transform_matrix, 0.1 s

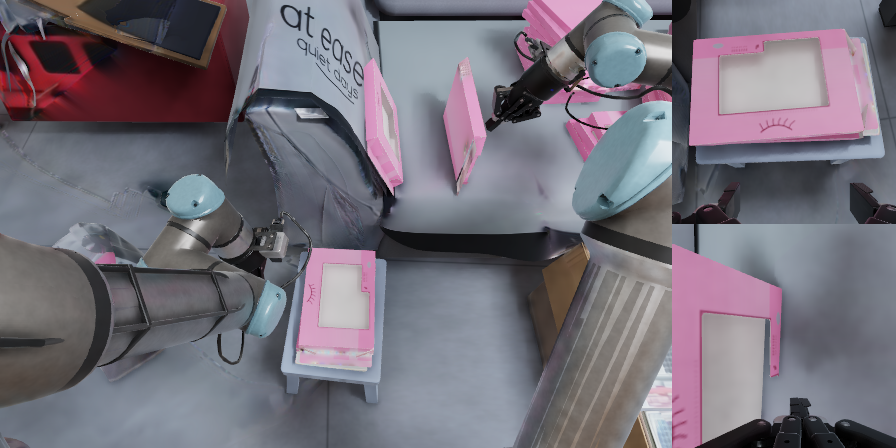R 781 -304 79, -1 47 -88, 0 -88 -47, 1. L 452 174 -44, -3 -26 -97, -99 13 0, 88. Camera 108 29 758, 52 2 -86, 1 -100 -1
right matrix: 1.000 0.003 -0.008 0.781 0.006 -0.881 0.473 -0.304 -0.006 -0.473 -0.881 0.079; gripper: 0.001
left matrix: -0.126 -0.992 -0.029 0.452 -0.958 0.130 -0.256 0.174 0.258 -0.004 -0.966 -0.044; gripper: 0.088

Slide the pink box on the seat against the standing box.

right matrix: 1.000 0.003 -0.009 0.781 0.007 -0.810 0.586 -0.288 -0.005 -0.586 -0.810 0.024; gripper: 0.000
